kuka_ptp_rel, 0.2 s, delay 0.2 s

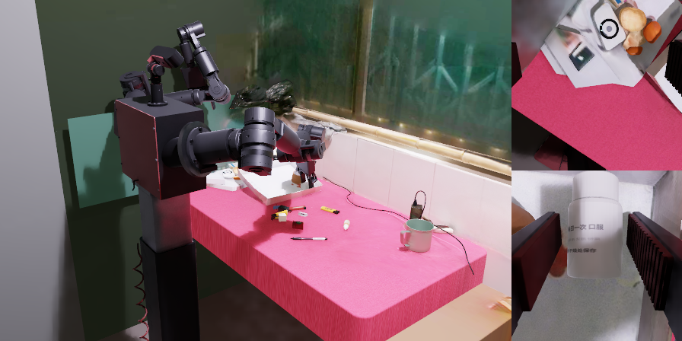R joints -24 98 89 -30 16 56 30, 688 89 39, 43 33 -84, 8 -94 -33, 44. L joints -21 100 -131 -109 111 142 40, 377 467 358, 30 3 -95, 62 -76 17, 86. Camera -724 -1443 861, 55 76 -34, 81 -59 0

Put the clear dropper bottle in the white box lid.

R: PTP_REL {A1 0.09, A2 0.08, A3 0.08, A4 0.08, A5 0.12, A6 -0.05, A7 -0.15}
R: GRIP(46.4)
